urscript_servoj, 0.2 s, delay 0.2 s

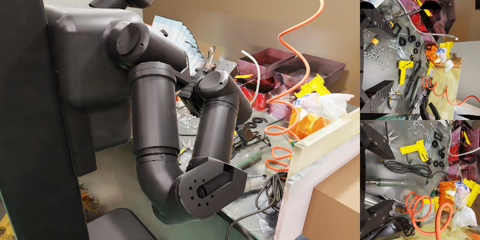R joints 31 -41 -26 -161 -119 64 -78, 273 -233 127, 58 7 -81, 14 -99 1, 108. L joints 7 40 13 -148 28 69 -47, 366 126 164, 40 -72 -56, -85 -53 7, 108. Camera -332 -764 602, 54 70 -47, 79 -61 0
servoj([0.5403, -0.7076, -0.4463, -2.8047, -2.0838, 1.1216, -1.3638]) # right
rq_move(0) # right
servoj([0.1140, 0.6910, 0.2269, -2.5902, 0.4967, 1.2115, -0.8261]) # left
rq_move(0) # left

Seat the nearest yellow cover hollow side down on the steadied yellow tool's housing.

servoj([0.0418, 0.7278, 0.0703, -2.5917, 0.5081, 1.2220, -0.7620]) # left
